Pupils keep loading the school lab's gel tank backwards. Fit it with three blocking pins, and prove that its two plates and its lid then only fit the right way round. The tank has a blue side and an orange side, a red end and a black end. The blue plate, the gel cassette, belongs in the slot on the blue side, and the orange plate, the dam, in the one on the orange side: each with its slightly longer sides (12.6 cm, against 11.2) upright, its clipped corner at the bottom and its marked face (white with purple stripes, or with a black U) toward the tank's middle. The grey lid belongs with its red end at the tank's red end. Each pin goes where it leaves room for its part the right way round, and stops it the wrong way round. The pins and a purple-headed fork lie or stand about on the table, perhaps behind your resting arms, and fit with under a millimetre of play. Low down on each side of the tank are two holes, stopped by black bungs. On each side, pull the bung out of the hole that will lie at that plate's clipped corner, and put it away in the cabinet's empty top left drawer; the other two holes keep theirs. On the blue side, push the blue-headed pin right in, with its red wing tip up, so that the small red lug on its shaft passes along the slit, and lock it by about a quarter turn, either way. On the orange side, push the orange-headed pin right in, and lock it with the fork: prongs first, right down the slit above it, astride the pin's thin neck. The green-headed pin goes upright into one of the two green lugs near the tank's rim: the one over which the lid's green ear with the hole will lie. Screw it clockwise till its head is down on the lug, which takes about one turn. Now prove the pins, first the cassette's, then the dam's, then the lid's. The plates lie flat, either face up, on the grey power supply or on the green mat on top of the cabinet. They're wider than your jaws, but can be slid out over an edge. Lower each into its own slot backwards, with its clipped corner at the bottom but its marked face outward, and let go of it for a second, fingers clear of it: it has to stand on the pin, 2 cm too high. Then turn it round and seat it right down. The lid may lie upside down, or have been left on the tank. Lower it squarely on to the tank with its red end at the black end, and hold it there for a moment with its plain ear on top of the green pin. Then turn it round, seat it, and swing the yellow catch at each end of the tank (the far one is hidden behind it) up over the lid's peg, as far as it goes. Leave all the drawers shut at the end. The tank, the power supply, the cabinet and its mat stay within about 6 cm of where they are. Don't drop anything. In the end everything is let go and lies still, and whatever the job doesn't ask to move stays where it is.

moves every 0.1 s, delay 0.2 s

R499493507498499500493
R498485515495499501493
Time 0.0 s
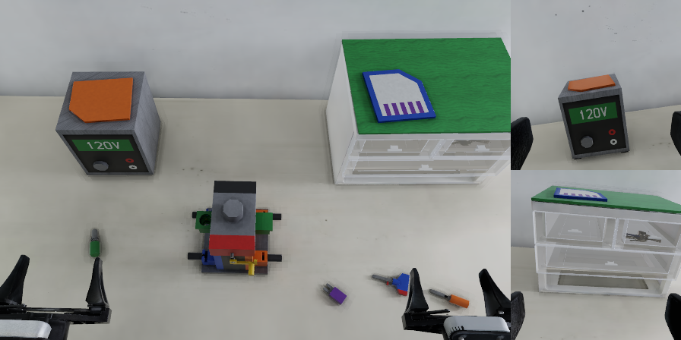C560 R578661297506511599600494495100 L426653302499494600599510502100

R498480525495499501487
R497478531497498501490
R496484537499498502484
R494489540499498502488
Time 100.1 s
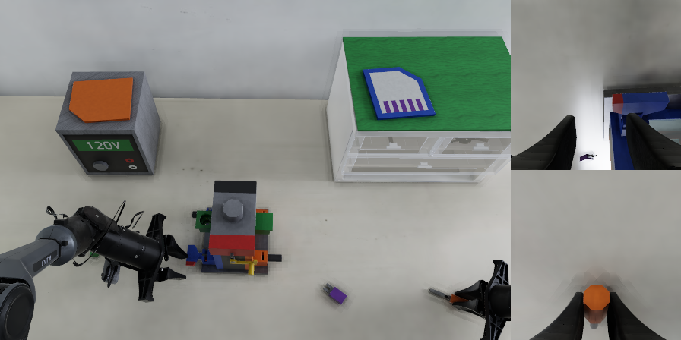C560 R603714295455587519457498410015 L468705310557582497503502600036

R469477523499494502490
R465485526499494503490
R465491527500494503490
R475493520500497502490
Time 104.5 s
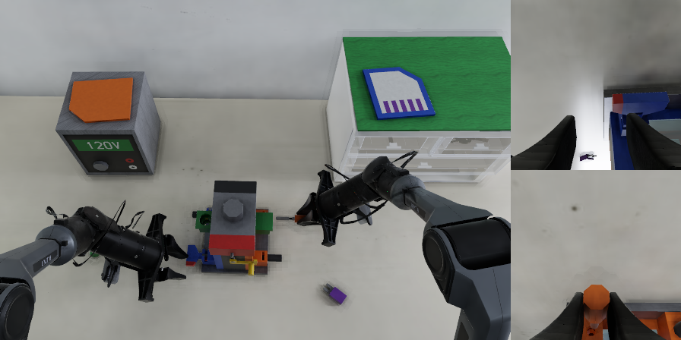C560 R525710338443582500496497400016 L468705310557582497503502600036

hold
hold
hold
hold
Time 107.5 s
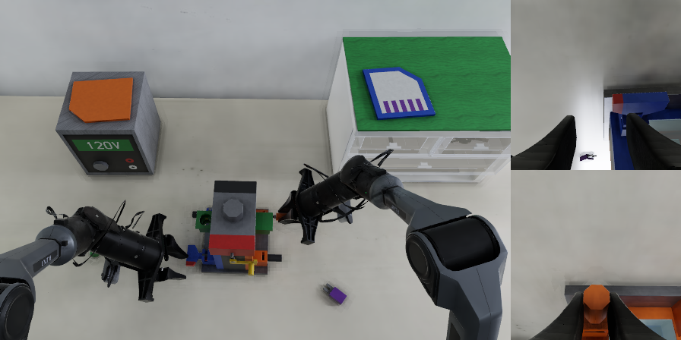C560 R515710339443582501496498400016 L468705310557582497503502600036

R492500500
R493500500
R493500501
R493500501
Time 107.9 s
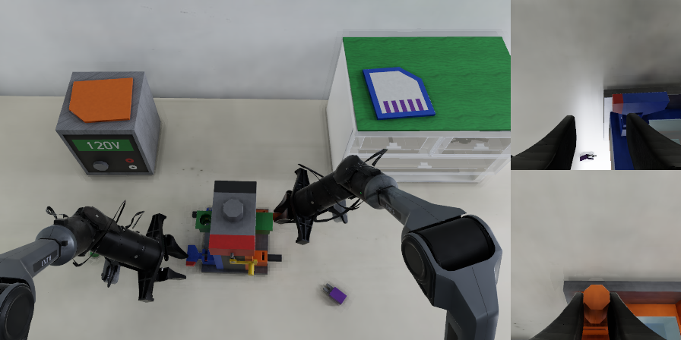C560 R512710339443582501496498400016 L468705310557582497503502600036

R494500500
R496500500
R497500501
R497500500
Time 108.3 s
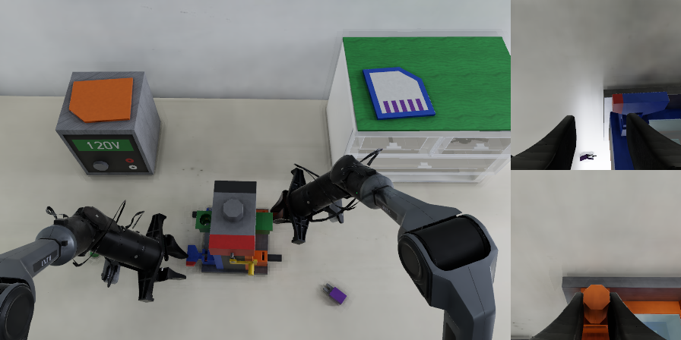C560 R511710339443582500496497400016 L468705310557582497503502600036

R497500500
R500500500
hold
hold
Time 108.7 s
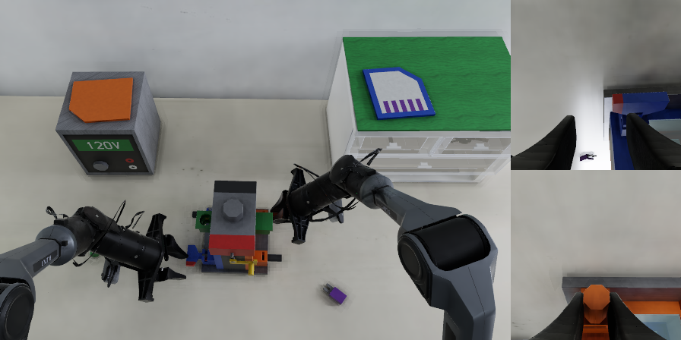C560 R511710339443582500496498400016 L468705310557582497503502600036

hold
R501500503500499500490
R501500506500497500490
R502500507500497500490
R502500509500496500490
R502499510501496500490
R502499509501497500490
R504500507
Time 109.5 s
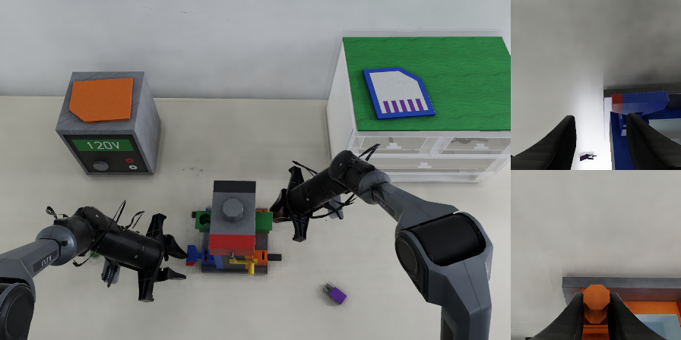C560 R510710340443582496501496400016 L468705310557582497503502600036

R504500506
R504500505
R504499505
R504500505
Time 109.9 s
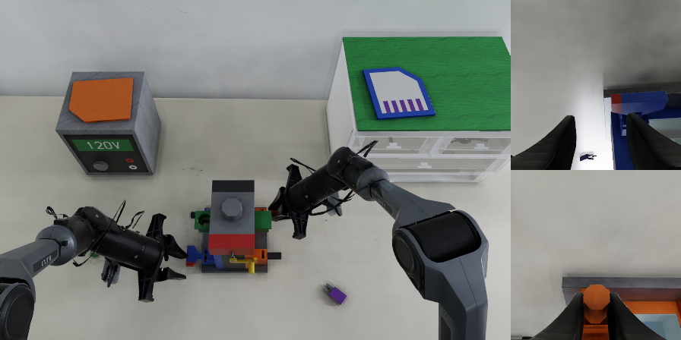C560 R510710341443582495503496400016 L468705310557582497503502600036

R503500504
R503500504
R503500504
R503500504
R503500504
R503500503
R503499503
R503499503
R502500503
R502500503
R502500503
R502500502
R502500502
R502500502
R502500502
R502500502
R502500502
R502500502500501500516 L504487502500497499505
R502500502500501500516 L508475504501494498505
R505495501500501500512 L511464507501490496511
R503491495 L513459509501489495509
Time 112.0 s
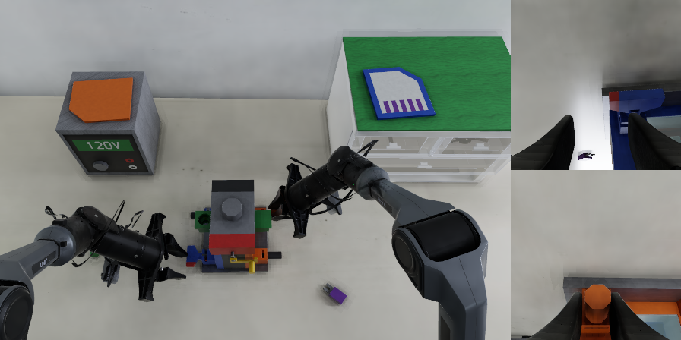C560 R511710343443582497502498400029 L468702311557582500499501600040

R504488494 L514458510501489495505
R506485494 L517458513501489494511
R506483494 L519460515500488494510
R506482494 L520461517500488494500
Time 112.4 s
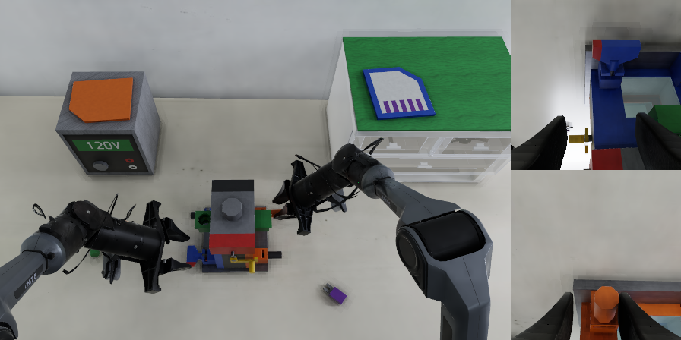C560 R513709343444582497502498400031 L471690314560579508487500599052

R502487492 L521464519500488494500
R495493486495497501500 L520469520500489494500
R489497481494496501500 L518475519501490495500
R487498479494496501500 L515479518501491496500
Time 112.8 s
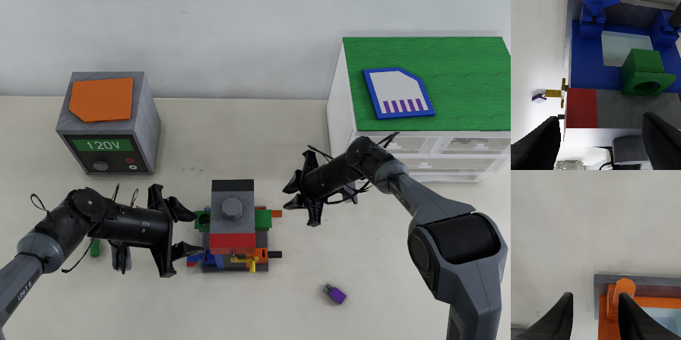C560 R518705347444583503499503400031 L478679320563576516474501597059

R487499479493496501500 L512483515501493497500
R488499479493496501500 L511487514501494497500
R490500481494496501500 L511491512501495498500
R492500485495497500500 L510493511501496498500
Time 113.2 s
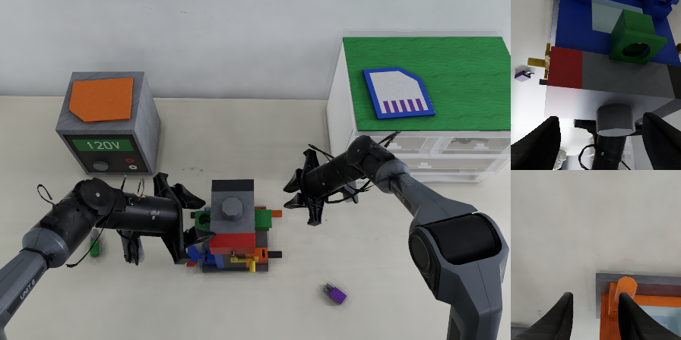C560 R518704347444583502499502400031 L482672324565573521466503594059

R495500490497498500500 L510495511501497498500
R498500495 L509496511501497499500
L509496511501497498500
L509496511501497498500
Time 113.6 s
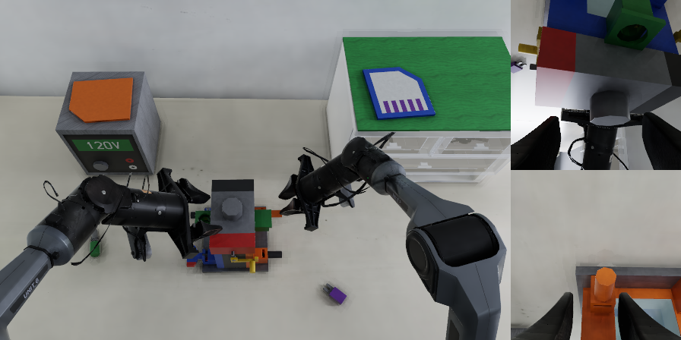C560 R515704343443582497502498400031 L485671327565572523463503593059

L507497509
L505497507
L504497506
L503498505
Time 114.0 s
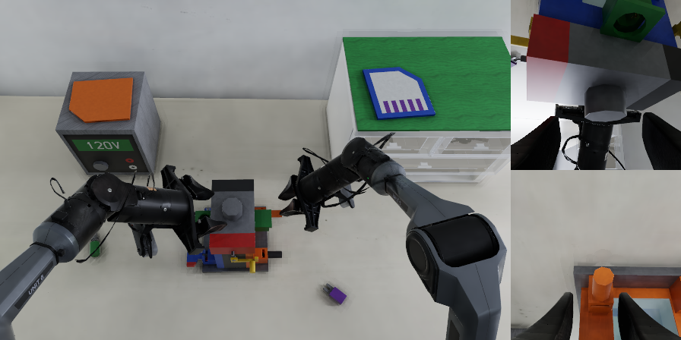C560 R516704343443582497502498400031 L486671328565572525462503592059

L503498505
L503498505
L503498504
L502499503
hold
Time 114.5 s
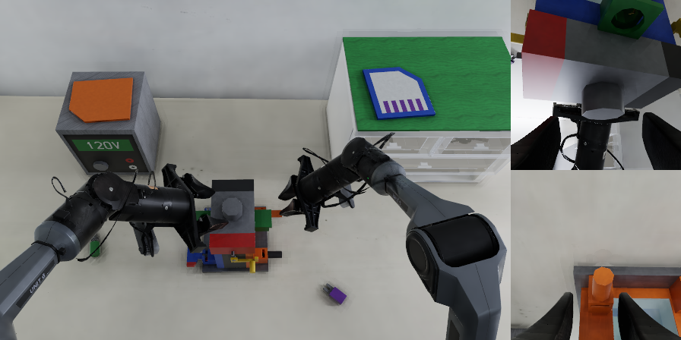C560 R516704343443582497502498400031 L487670329565571525461503592059

hold
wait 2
L505505502
L510510505500499500500
L512512506
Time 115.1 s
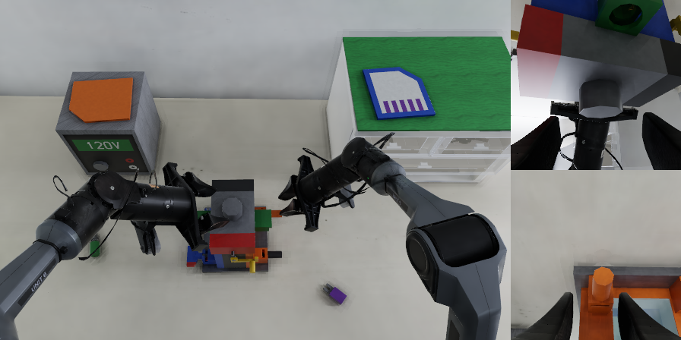C560 R516704343443582497502498400031 L487670329565571526461503592059

L511512506
L509510505
L506506503
L505505502
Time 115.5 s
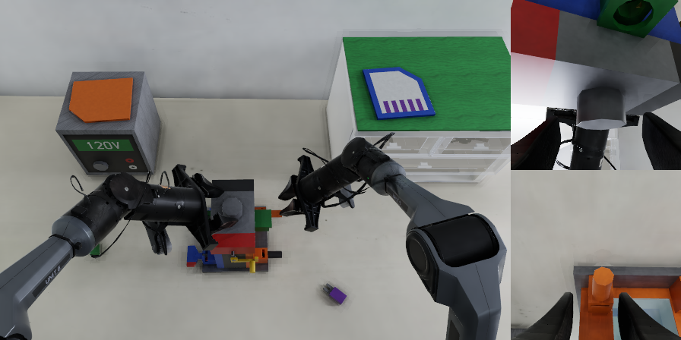C560 R516704343443582497502498400031 L491675331565571526459504591059

L504504503
L505505503
L505506503
L506506503
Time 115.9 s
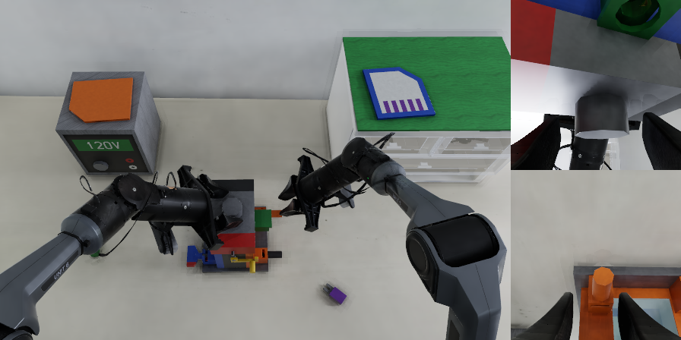C560 R516704343443582497502498400031 L493676332565571526459504591059

L504504502
L502502501
hold
hold
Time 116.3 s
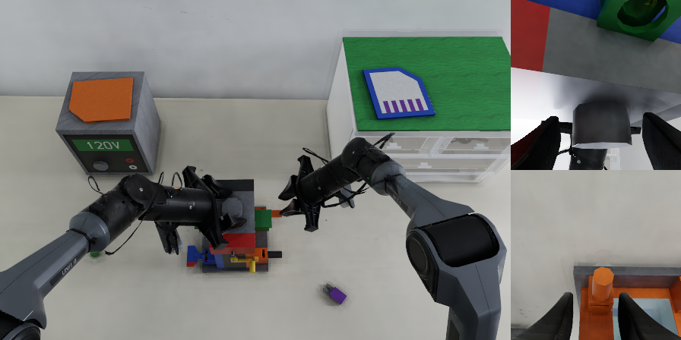C560 R516704343443582497502498400031 L495678333565571526459504591059

hold
hold
hold
hold
hold
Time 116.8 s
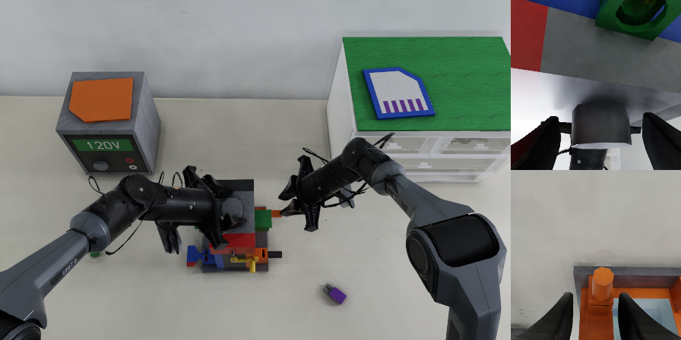C560 R516704343443582497502498400031 L495678333565571526460503591059

L500500500500499500460
L500500500500499500460
L500500500500499500460
L499500499500500500463
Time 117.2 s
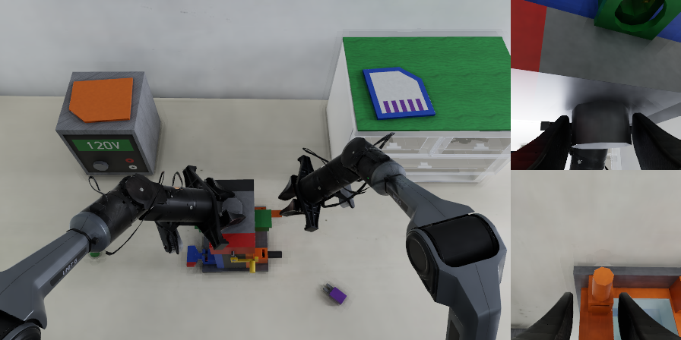C560 R516704343443582497502498400031 L495678333565571526460503592041

L499500499500500500463
L499500499500500500463
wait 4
R504493494501501500500 L499488499
R508485489 L500475499
R513474481503503501500 L498464504
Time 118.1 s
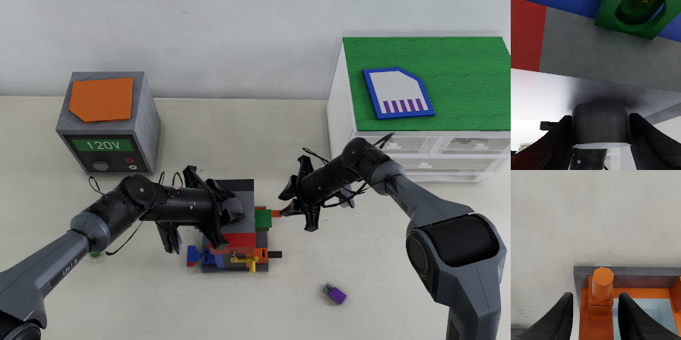C560 R516704342443582497502497400031 L495678333565571527459503591039

R517466476504504501500 L497456509500499500490
R519467475504504501500 L495463522501500499490
R518471478504505502500 L493471535
R517475479504504502500 L492479543503500499490
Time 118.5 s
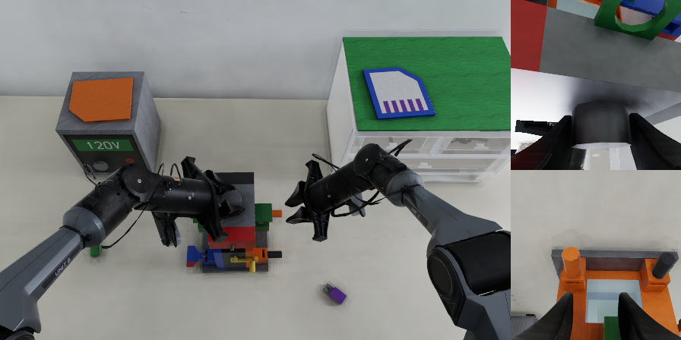C560 R520693333443582500500500400031 L494668335565572525459504591039

R512485488503503501500 L495488530
R511486489503503501500 L496494530
R512485485503504501500 L495496535502501500490
R515483480503504501500 L496496542
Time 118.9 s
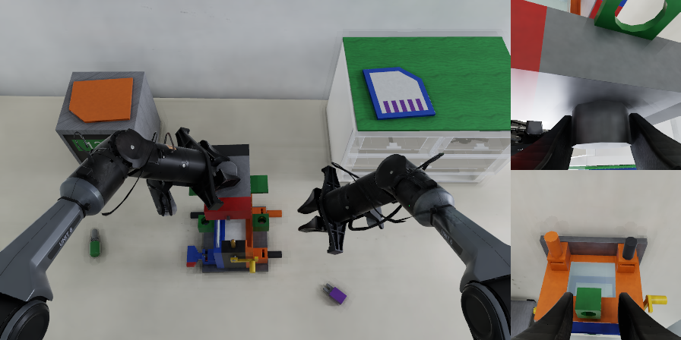C560 R524687327442582503498503400031 L492665346565571528458503591039

R511487487502503501500 L495495532
R509490491502503501500 L496499532503501500490
R508491491501503501500 L497504534503501499490
R509490488 L498508540503501499490
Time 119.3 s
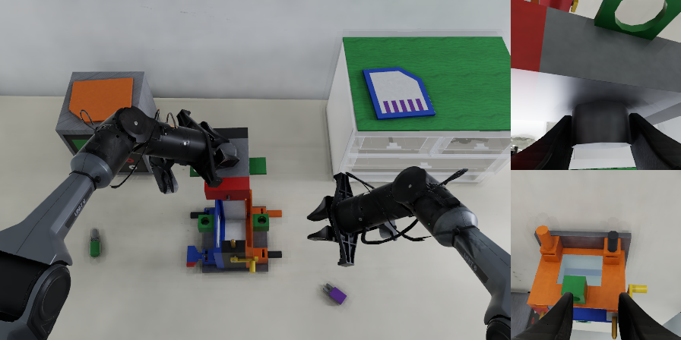C560 R527681321442581508495506400031 L491667358565571528458503591039

R507493491 L498504530503501499490
R504497495 L500508526
R502500499 L502514526502502499490
R502501500 L503520529
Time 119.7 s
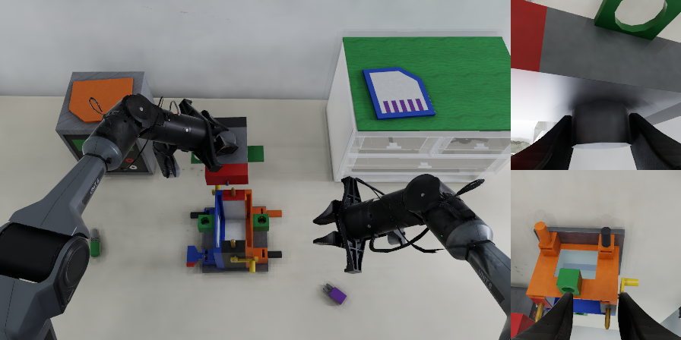C560 R529679317442581510494508400031 L491673368565571528459502591039

R502500500 L503513522
L503516517
L505520516501501499490
L507525518
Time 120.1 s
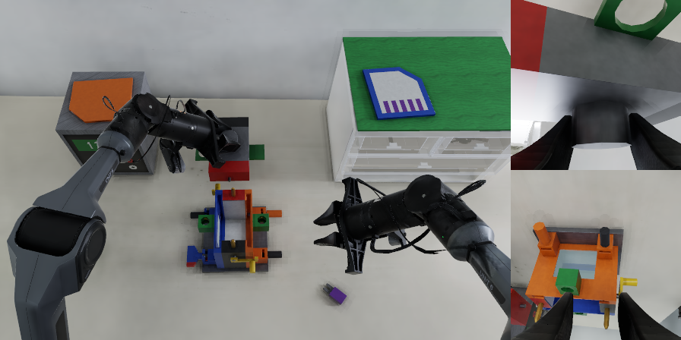C560 R529679317442581510493507400031 L492682374565571526460503592039

L505517515
L504518512502501500490
L505515510
L505515510503501499490
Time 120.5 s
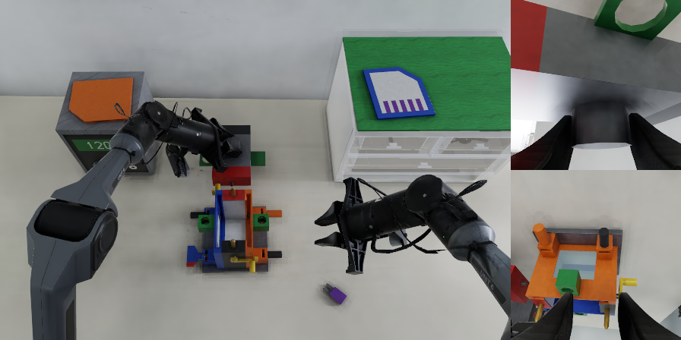C560 R530679317442581509493506400031 L492694377565573523461505592039

L505511509503500499490
L505508507503500499490
L505505506503500499490
L505503505503500499490
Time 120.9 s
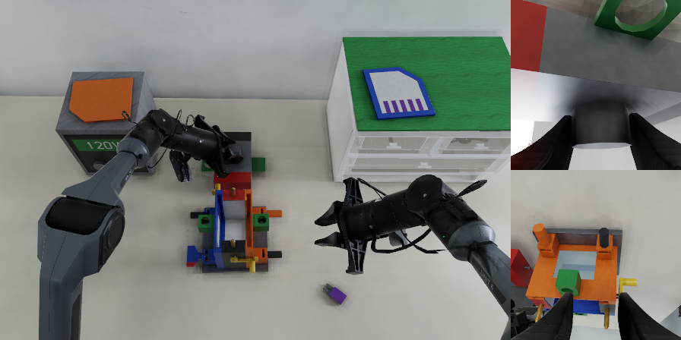C560 R530679317442581509493506400031 L493702379564573523461505592039

L504501503
L503501502
L503501502
L503502503
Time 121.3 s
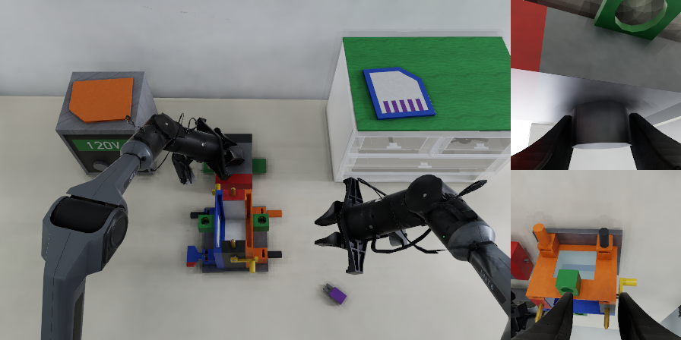C560 R530679317442581509493506400031 L493704379564573524461504592039

L503503503
L503502502
L502501501
L502500501
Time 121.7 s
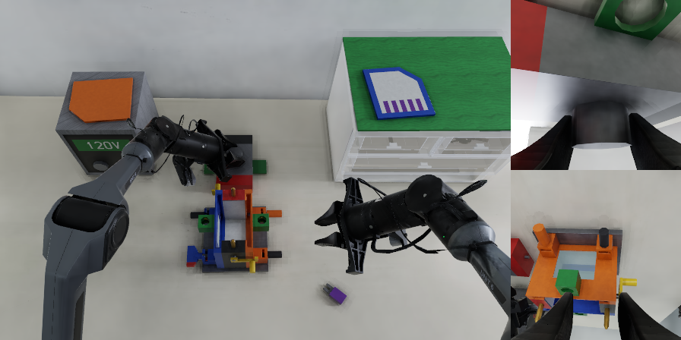C560 R530679317442581509493506400031 L494706380565572525461503592039

hold
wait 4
R499504498506495496500 L501500500500501499518
R499507495511490491500 L501500500500501500518
R500510494514487488500 L496496499500500500515
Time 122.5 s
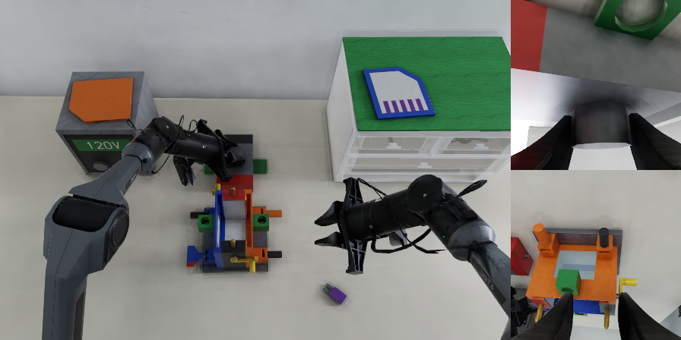C560 R530679317442581509493507400031 L494706380565572525461503592040

R500511494516485486500 L489491498
R501511494517484486500 L486488496
R501511494517484487500 L484485493
R501511494517483487505 L487489494
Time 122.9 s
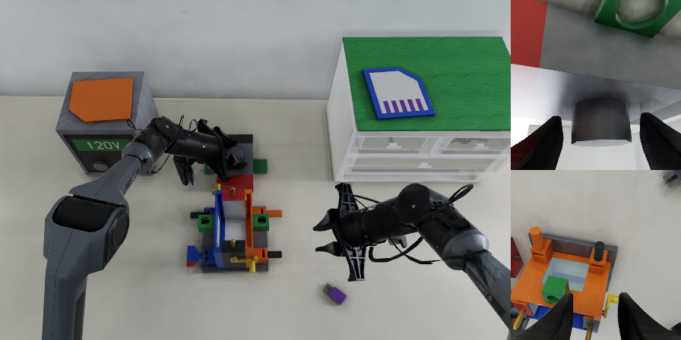C560 R530682315452587513511520403031 L493704380565571526460503592055

R501512495516483487505 L491494495
R502513495516483486500 L495499496
R502513495517483486500 L495500495
R502513495517483487500 L496500495
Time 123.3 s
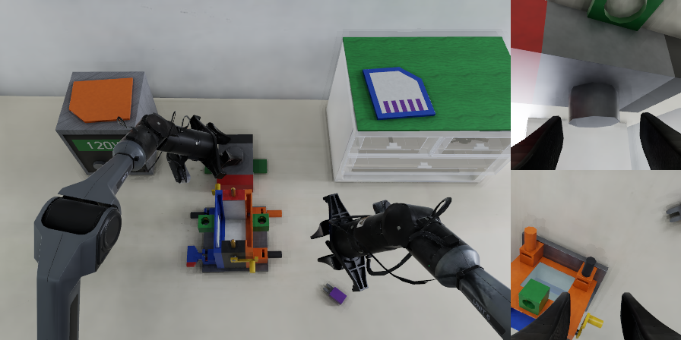C560 R531685313461590518529531409035 L491701380565571527460502591055

R502513496517482488500 L497500496
R503512496516482488500 L497499499
R502512496516481488500 L498500500
R502511496516481489505
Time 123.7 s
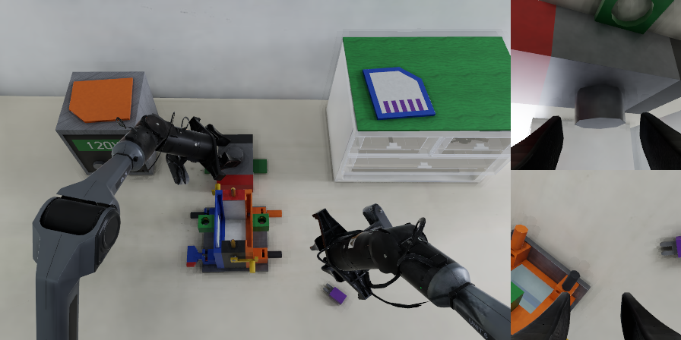C560 R532691311471592526552538424035 L490701379566571526460503592055

R502511497516481490505
R502511497516480490500
R502511497516480491500
R502510496515479491500
